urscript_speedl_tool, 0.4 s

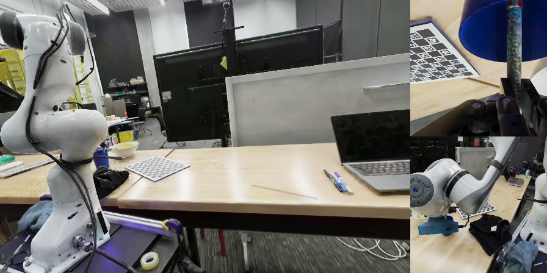R -581 236 1073, 66 69 31, -42 -1 91, 11. Camera 367, -3 23 97, 99 12 0

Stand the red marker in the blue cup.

speedl(in_tool([-0.001, 0.001, 0.000, 0.01, 0.00, 0.00]), a=5)
rq_move(134)
